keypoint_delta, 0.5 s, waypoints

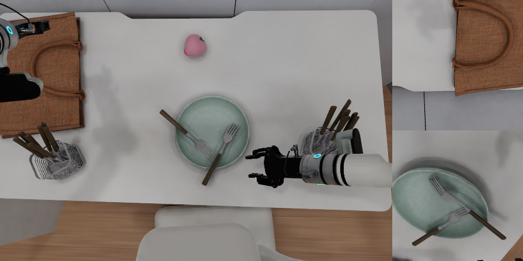R 88 723 49, -71 70 6, 15 24 -96, 39. L -400 585 345, -21 79 58, -98 -17 -12, 61. Camera 889, -6 98 18, 100 6 0

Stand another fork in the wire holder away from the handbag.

R411511484516528462580546489 L500500500496500499504501501
